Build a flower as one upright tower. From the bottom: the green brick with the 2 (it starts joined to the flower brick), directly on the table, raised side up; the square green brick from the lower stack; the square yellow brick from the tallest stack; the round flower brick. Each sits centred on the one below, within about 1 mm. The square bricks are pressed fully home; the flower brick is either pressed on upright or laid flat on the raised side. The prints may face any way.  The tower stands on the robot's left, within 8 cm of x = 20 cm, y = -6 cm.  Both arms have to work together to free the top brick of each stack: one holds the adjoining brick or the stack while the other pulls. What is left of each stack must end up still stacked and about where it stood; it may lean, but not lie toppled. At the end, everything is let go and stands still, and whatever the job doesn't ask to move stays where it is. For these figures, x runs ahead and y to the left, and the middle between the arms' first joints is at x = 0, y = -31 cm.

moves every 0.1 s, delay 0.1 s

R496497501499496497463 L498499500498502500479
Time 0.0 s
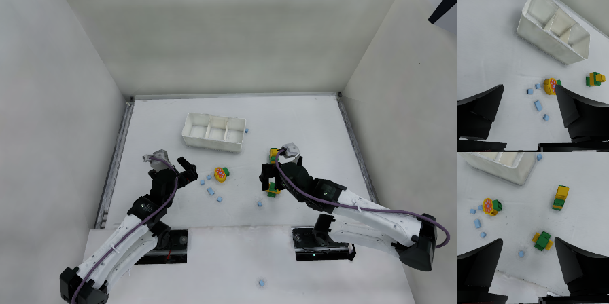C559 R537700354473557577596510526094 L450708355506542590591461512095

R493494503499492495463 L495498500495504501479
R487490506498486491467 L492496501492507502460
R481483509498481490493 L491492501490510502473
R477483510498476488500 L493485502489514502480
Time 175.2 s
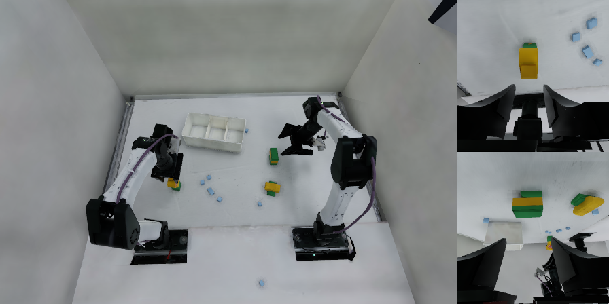C559 R554717385462592494504495400081 L436712346502599517598501483052

L501490499
L502490500
L502491500
L501494500
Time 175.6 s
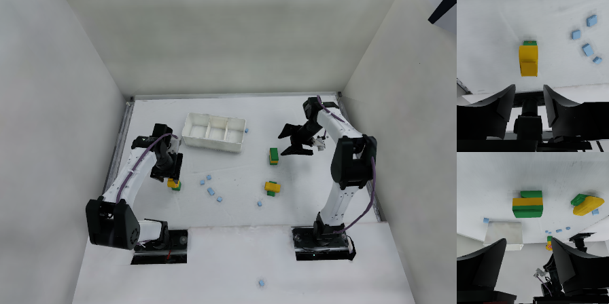C559 R554717385462592494504495400081 L436710346502599516598501483052

L501497499
L500498499
hold
hold
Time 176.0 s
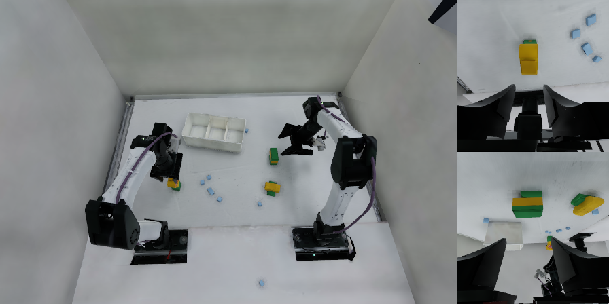C559 R554717385462592494504495400081 L436709346502599516598501483052

hold
hold
hold
hold
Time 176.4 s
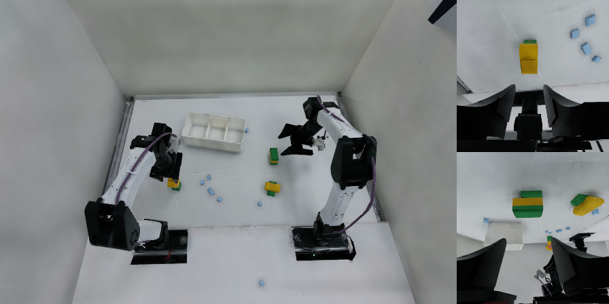C559 R554717385462592494504495400081 L436709346502599516599501483052

hold
hold
hold
hold
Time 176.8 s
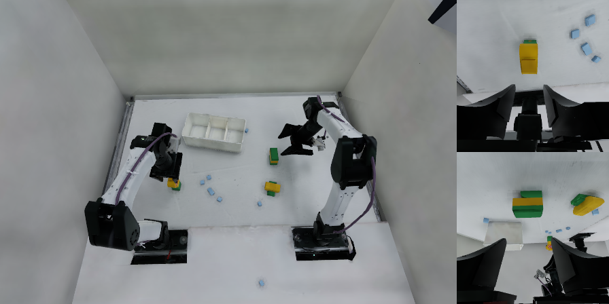C559 R554717385462592494504495400081 L436709346502599516599501483052

hold
hold
hold
hold
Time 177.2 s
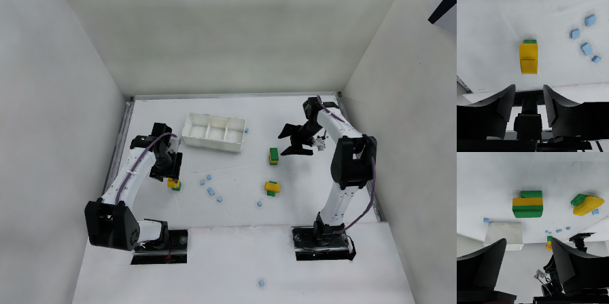C559 R554717385462592494504495400081 L436709346502599516599501483052

hold
hold
hold
hold
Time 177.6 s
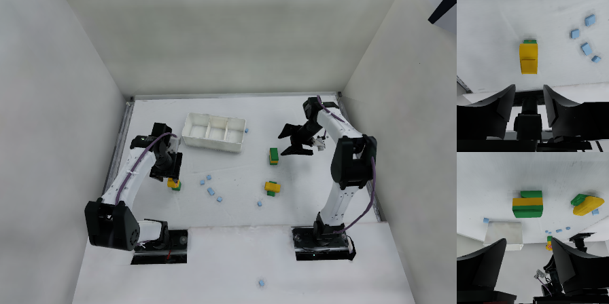C559 R554717385462592494504495400081 L436709346502599516599501483052

done
